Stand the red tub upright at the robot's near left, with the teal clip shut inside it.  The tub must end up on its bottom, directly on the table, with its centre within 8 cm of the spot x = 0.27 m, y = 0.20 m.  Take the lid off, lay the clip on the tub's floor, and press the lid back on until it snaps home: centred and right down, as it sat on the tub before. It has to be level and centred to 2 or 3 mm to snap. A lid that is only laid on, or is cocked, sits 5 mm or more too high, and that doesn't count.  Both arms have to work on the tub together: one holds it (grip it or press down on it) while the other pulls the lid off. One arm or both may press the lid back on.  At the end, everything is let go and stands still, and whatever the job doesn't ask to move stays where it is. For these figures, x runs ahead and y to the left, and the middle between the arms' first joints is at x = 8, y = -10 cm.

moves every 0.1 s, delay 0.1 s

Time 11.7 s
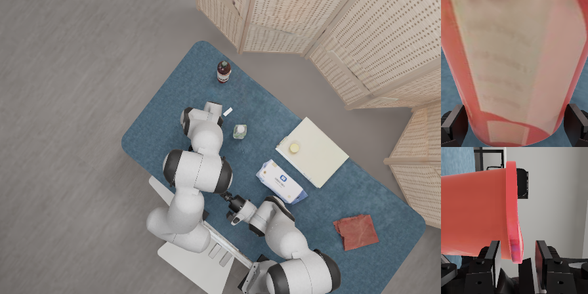C588 R492831221421498561501400498028e562715162 L474855239476539411404500526071e484724240

R488502501
R490503501
R493503501
R493503502
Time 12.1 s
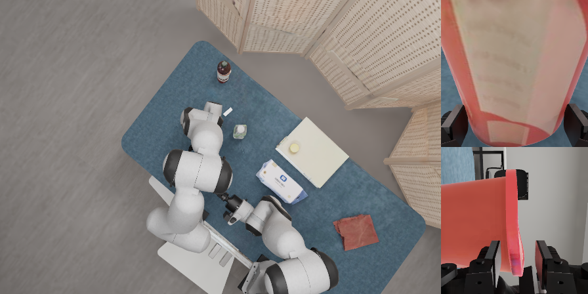C588 R488831221421498561501400498028e561716163 L474855239476539411404500526071e484724240

R492503502
R492503501
R496502500
R498502500
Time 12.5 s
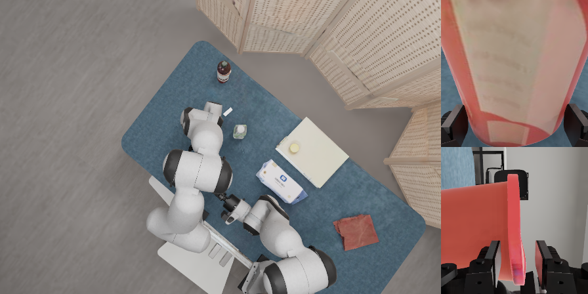C588 R485831221421498561501400498028e560717163 L474855239476539411404500526071e484724240

hold
hold
hold
hold
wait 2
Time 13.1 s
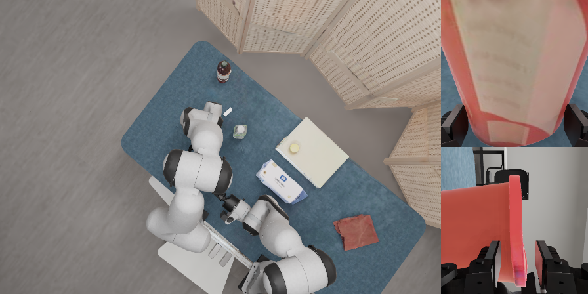C588 R485832221421498561501400498028e560717164 L474856239476539411404500526071e484724240

hold
hold
R501500500500500500472
R501500500500500500472
R500500500500500500476
